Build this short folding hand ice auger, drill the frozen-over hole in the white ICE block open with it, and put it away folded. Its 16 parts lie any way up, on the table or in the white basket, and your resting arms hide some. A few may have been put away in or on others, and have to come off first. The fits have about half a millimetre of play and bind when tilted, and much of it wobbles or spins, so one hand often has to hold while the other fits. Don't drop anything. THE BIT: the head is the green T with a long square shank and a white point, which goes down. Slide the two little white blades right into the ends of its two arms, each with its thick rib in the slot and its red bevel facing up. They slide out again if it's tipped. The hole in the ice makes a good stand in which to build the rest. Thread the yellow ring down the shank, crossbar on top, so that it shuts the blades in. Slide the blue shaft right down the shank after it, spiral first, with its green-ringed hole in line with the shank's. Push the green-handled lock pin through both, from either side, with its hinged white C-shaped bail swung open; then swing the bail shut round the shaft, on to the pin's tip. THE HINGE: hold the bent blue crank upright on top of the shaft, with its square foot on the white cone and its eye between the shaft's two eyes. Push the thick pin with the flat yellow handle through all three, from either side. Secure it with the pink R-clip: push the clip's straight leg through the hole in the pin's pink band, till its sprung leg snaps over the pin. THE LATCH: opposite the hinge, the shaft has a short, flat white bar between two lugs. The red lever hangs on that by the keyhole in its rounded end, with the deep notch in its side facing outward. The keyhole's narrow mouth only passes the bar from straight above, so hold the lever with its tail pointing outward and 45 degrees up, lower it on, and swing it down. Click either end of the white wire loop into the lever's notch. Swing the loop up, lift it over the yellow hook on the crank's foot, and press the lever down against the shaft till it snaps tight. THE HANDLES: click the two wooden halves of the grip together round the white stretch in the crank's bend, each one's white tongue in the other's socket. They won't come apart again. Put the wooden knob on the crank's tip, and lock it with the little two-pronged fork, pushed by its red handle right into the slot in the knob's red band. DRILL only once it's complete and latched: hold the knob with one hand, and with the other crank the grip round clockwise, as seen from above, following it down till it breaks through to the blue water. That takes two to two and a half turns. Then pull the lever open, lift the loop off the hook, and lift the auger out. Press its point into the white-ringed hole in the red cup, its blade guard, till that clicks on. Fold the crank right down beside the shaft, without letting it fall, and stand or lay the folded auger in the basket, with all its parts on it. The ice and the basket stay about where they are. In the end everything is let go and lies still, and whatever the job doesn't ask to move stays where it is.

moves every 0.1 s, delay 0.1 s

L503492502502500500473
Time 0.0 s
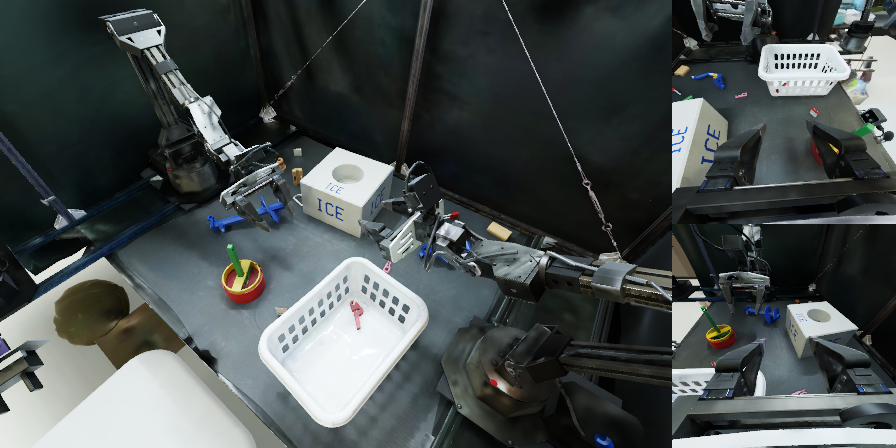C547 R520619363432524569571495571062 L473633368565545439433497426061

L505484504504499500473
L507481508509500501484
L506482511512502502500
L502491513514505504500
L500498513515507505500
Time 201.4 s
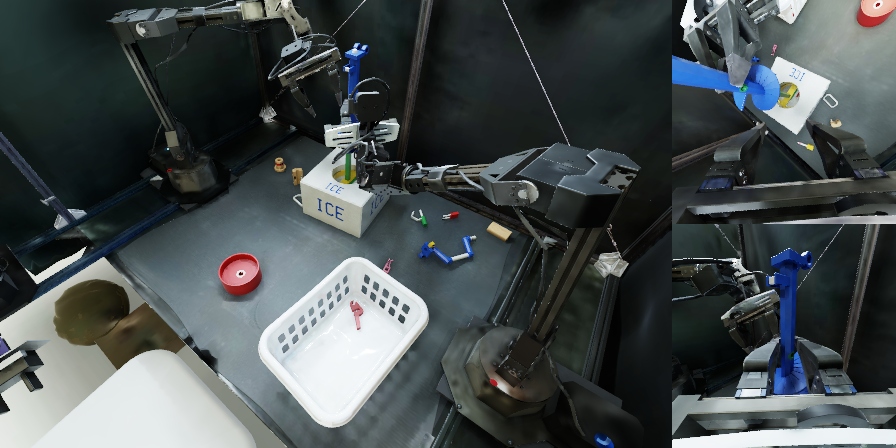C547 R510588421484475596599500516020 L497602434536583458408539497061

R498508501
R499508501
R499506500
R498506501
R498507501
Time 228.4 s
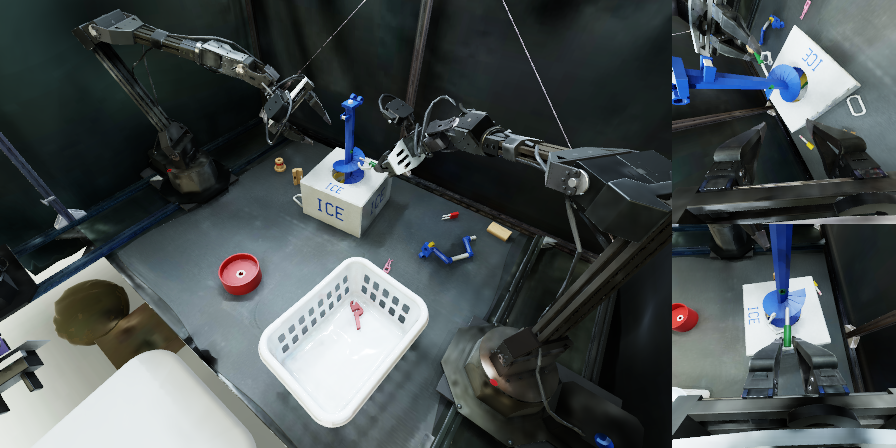C547 R526624407442567546563502578011 L493616431571569488430568478061

R493491504
R493490504
R493490504
R493490503
R495493502
R497495501
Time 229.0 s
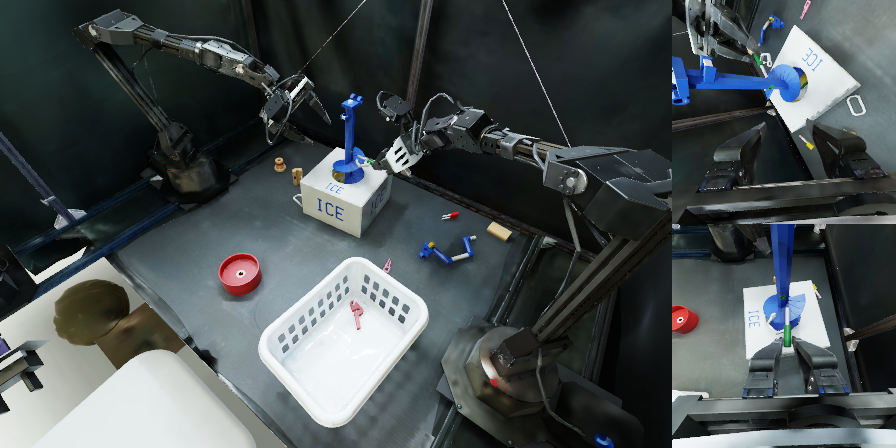C547 R525623408441566546562501578011 L493616431571569488430568478061

R498497500
R499498501
hold
hold
hold
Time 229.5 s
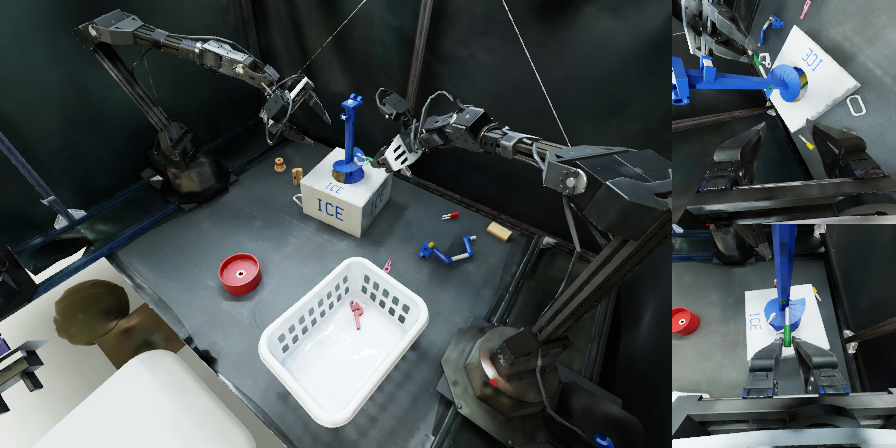C547 R524622408441566547562501578011 L493616431571569488430568478061

hold
R497497500500499499490
R493495500500499498490
R494497499
R497500499
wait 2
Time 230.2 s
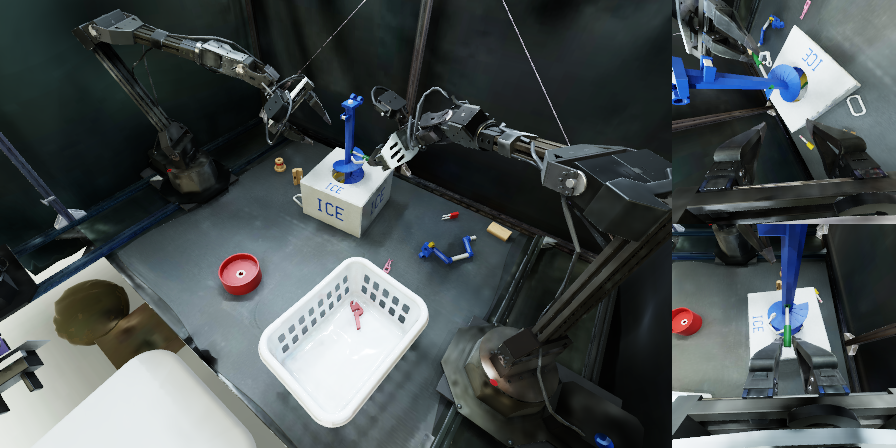C547 R522621408441566546561500579011 L493616431571569488430568478061

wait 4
R500500501
R499500502
hold
hold
hold
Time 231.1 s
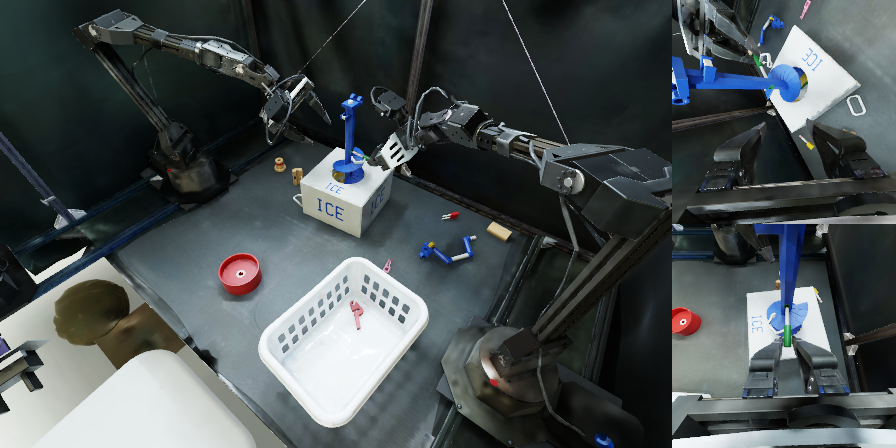C547 R522621408441567546561500579011 L493616431571569488430568478061

R499500501
R498500501
R498500501
R498500501
R498501501
R497500501
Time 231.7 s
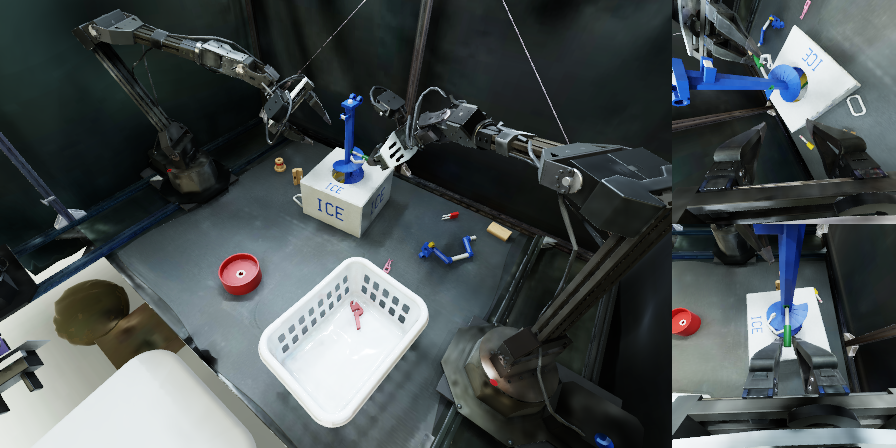C547 R522621409441567546561500579011 L493616431571569488430568478061

R497500502
R498500501
hold
hold
hold
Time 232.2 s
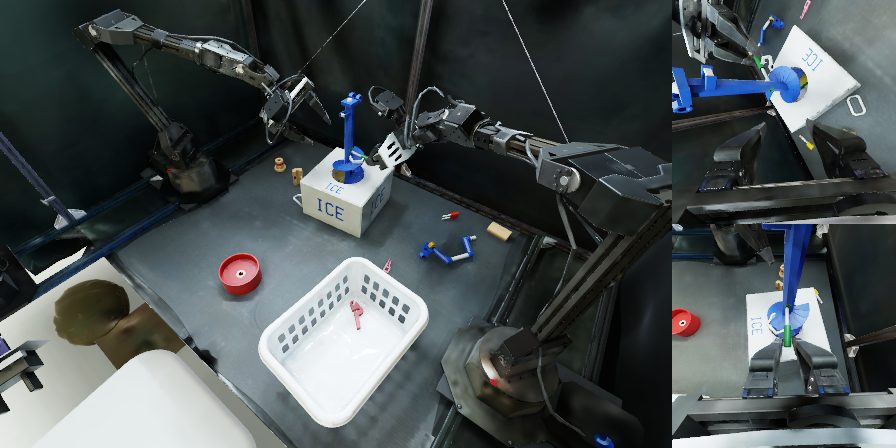C547 R521621409441567546561500579011 L493616431571569488430568478061

R502498500
R505496500499500500490
R505496500
R505497501
R505497501
R504497502
R504498501
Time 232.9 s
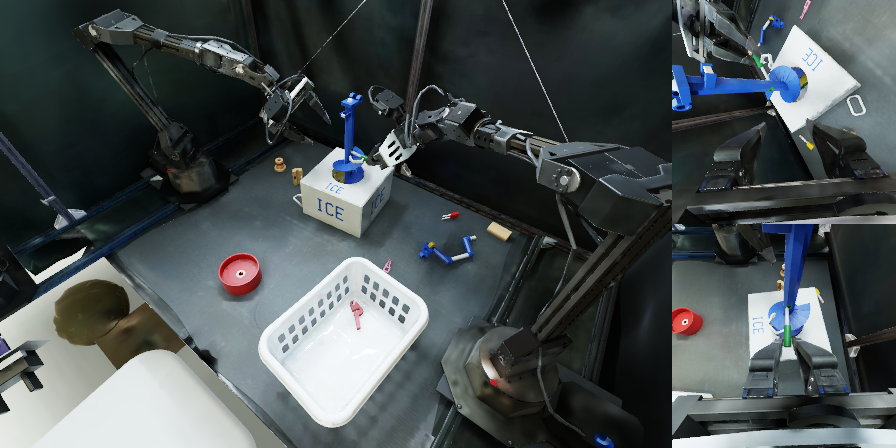C547 R521621409441567544561501579011 L493616431571569488430568478061

R504498501
R503497501
R502498501
hold
hold
hold
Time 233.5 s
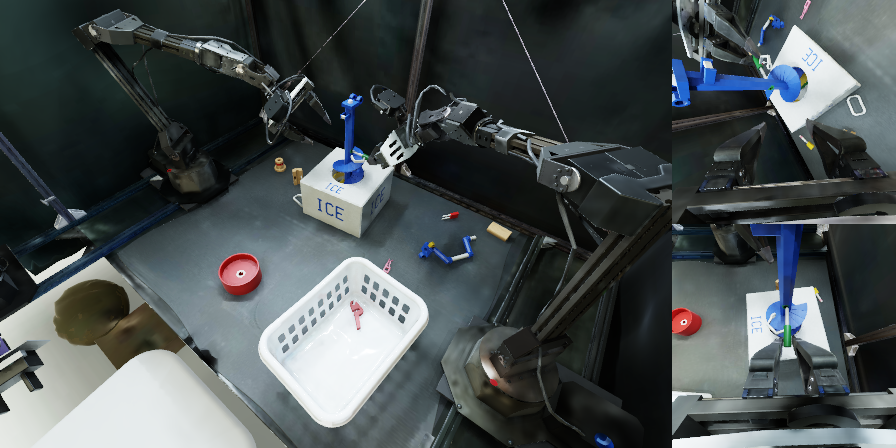C547 R522621409441567545561501579011 L493616431571569488430568478061

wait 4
R499501499
hold
R499502498
R499503498
R499502498
R499503498
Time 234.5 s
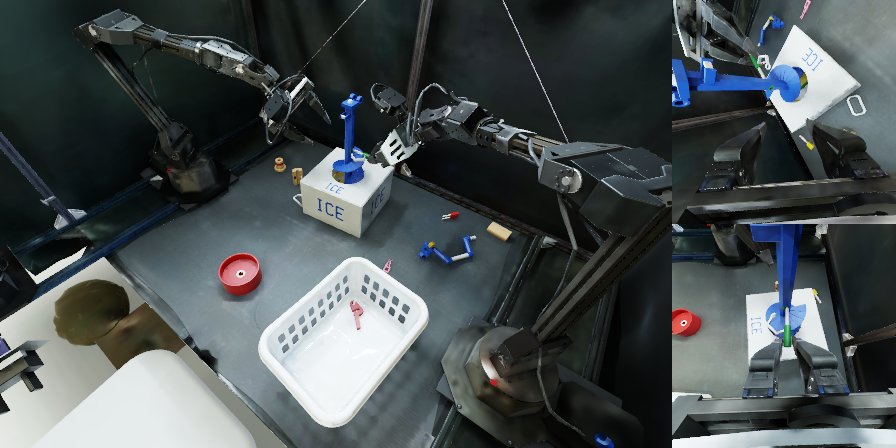C547 R522620409441567546561500579011 L493616431571569488430568478061

R498504499
R498504499
R497504499
R496504499
R496504500
R496505500
R495505500
R496504500
R496504500
R497505500
R497505500
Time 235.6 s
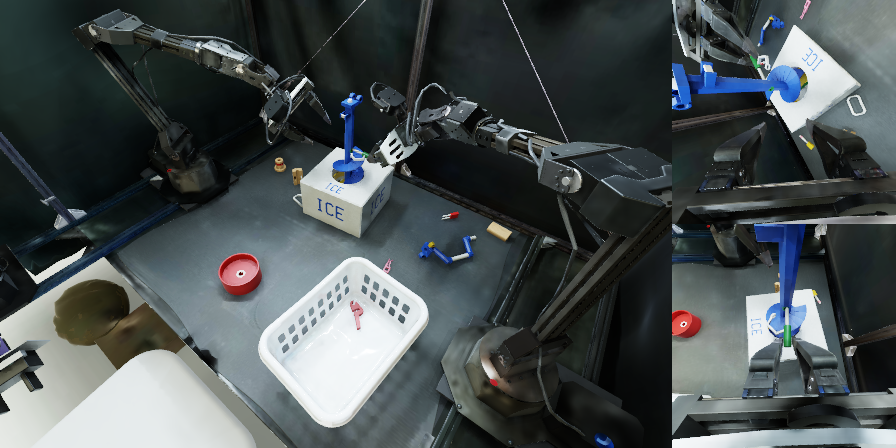C547 R522620410441567546562500579011 L493616431571569488430568478061

R497503500
R498502500
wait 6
R499501500
R499501501
R498501501
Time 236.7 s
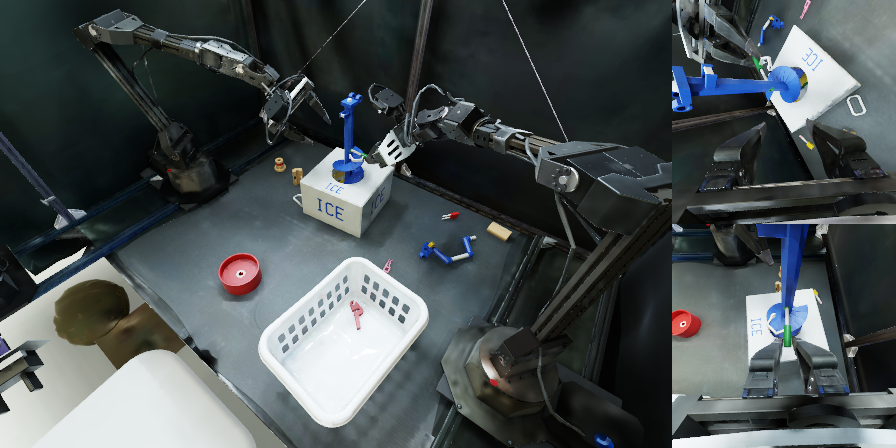C547 R521620410441567545562500579011 L493616431571569488430568478061

hold
R499502500
R499501499
hold
hold
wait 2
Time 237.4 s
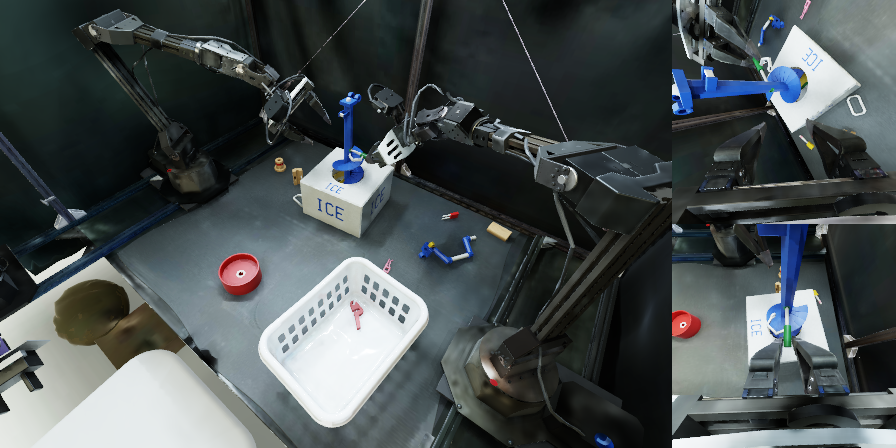C547 R521620410441567545562500579011 L493616431571569488430568478061

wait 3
R499501500499499500490
R499501500498499499490
R499500501
R498500501
R498499501
R498499500
hold
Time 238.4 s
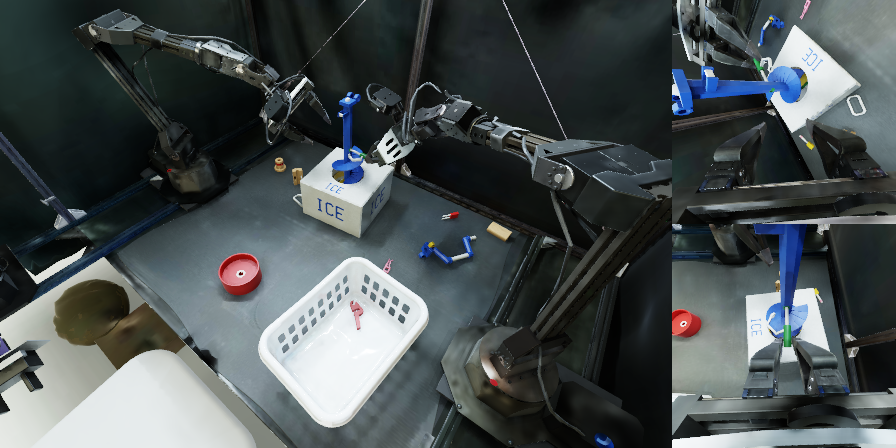C547 R521621410442568544561501579011 L493616431571569488430568478061

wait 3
R499499501
R499499500
R501499498
R503499496
R506499495
R507499494
R507499496
R506499497
R505498498
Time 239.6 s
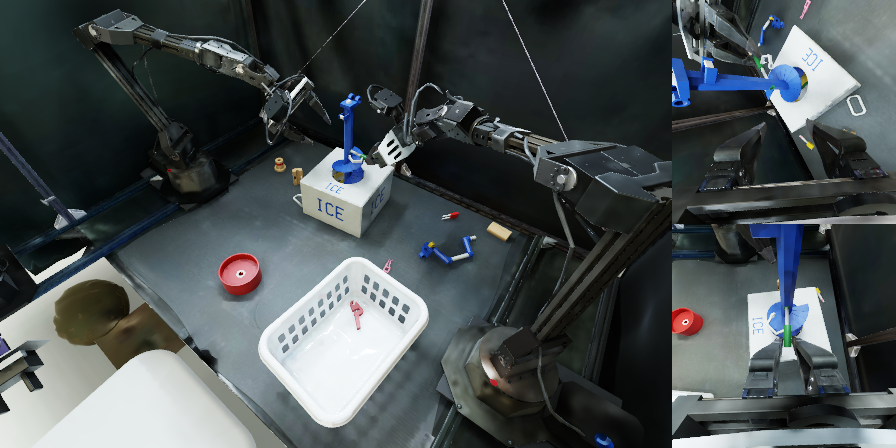C547 R521621409441568543561502579011 L493616431571569488430568478061

R506498498
R505498499
R505498499
R505498500
R504498501
R502498500
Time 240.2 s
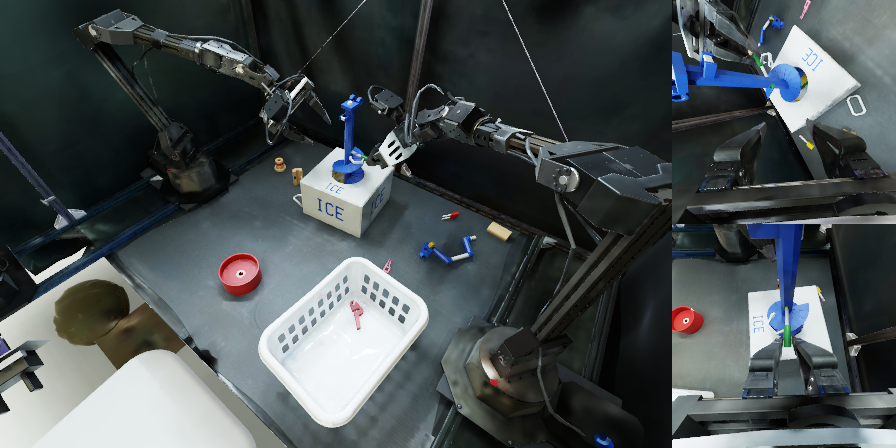C547 R521621408441569543560502580011 L493616431571569488430568478061

R502498501
R501498501
R501499501
hold
hold
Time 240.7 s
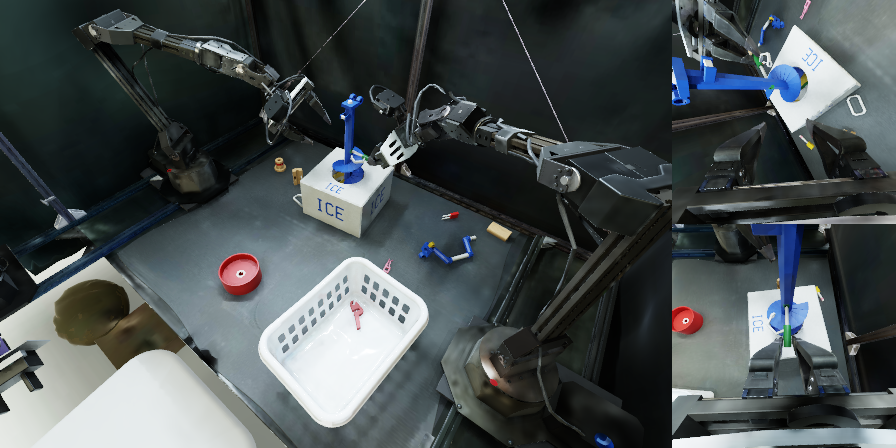C547 R522621408441568543561502579011 L493616431571569488430568478061

hold
hold
R500500499499501499490
R501501498499501498490
R501500498
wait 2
R498500499
